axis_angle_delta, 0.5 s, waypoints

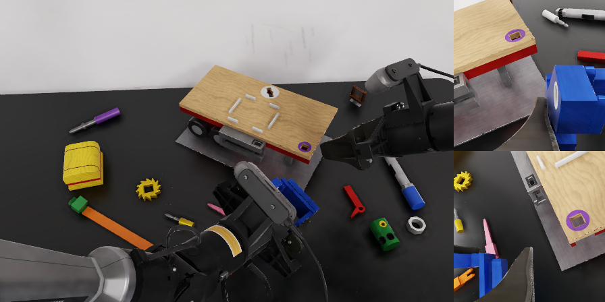R 368 -145 139, 41 63 -66, 61 -72 -32, 80. L 285 -50 95, 64 -64 -43, -76 -62 -20, 66. Camera 14 19 567, 62 2 -78, -1 -100 -3

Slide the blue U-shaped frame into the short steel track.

right position: -0.1 0.0 0.0; rotation: 0.26 -0.84 -0.47 0.5; gripper: 8.1
left position: 5.6 -0.2 -1.4; rotation: -0.69 -0.05 0.72 18.4; gripper: 2.5
